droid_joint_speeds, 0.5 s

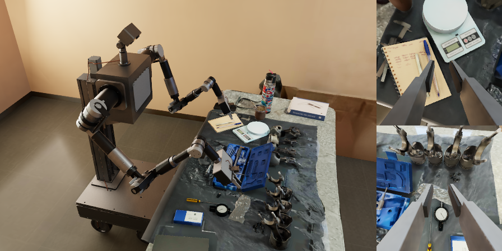R joints 143 -78 -88 -82 16 97 -9, 767 -373 195, 62 9 -78, 14 -99 -1, 22. L joints -109 -94 122 -115 15 114 -42, 618 318 107, 45 13 -89, 30 -95 1, 23. Torso joints 465. Base. Head 0 43. Camera 858 -1540 1304, -23 79 -56, 96 27 0

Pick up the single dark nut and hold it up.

[0.00, 0.00, 0.00, 0.00, 0.00, 0.00, 0.00, 0.73, 0.08, 0.19, 0.10, 0.03, 0.05, -0.59, -0.03, 0.72, 0.000, 0.000, 0.000, 0.000, 0.00, 0.00]
